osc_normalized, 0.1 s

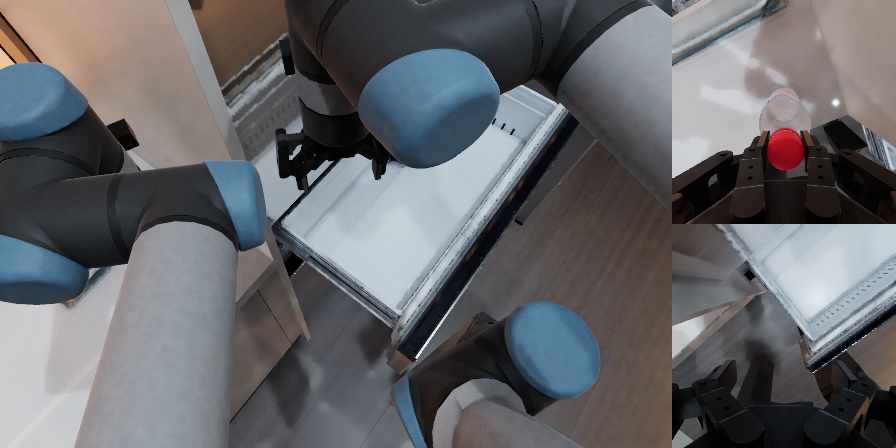R 325 -244 588, -5 2 -100, -64 -77 1, 85. L 504 -50 493, 0 0 -100, -37 -93 0, 27. Camera 146 -20 1057, 28 -33 -90, -78 -62 -2

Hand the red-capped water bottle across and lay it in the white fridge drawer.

[-0.007, 0.015, -0.016, 0.038, 0.019, -0.042, -1.00, -0.004, 0.002, 0.031, -0.005, -0.002, 0.003, 0.99]
